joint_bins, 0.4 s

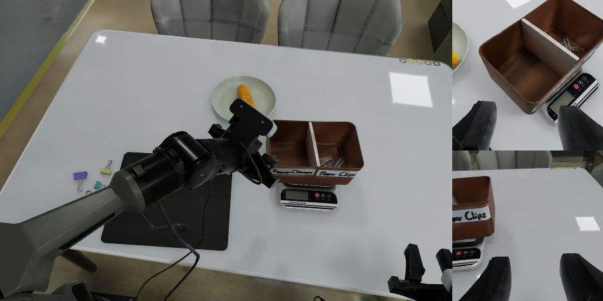R joints -1 14 -8 -9 17 10, 191 -289 177, 95 0 -32, 1 -100 3, 36. L joints -41 84 -66 -3 28 2, 328 27 215, 57 -45 -68, -63 -78 -1, 45. Camera 4 35 733, 52 9 -85, 18 -98 0

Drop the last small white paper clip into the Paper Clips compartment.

128 128 128 128 128 128 110 129 128 128 125 127 132 142
